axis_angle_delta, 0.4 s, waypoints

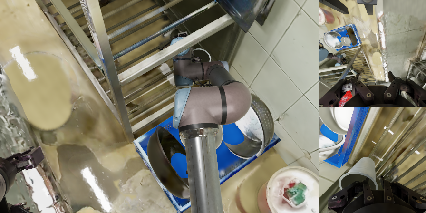R 858 -347 273, 27 -31 -91, 68 73 -5, 40. L 381 284 984, 49 2 -87, -3 100 0, 87. Camera 142 26 1682, 34 -11 -93, -30 -95 0

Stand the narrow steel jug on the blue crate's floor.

right position: 0.1 -0.1 -0.2; rotation: 0.63 -0.78 0.03 0.1; gripper: 4.0
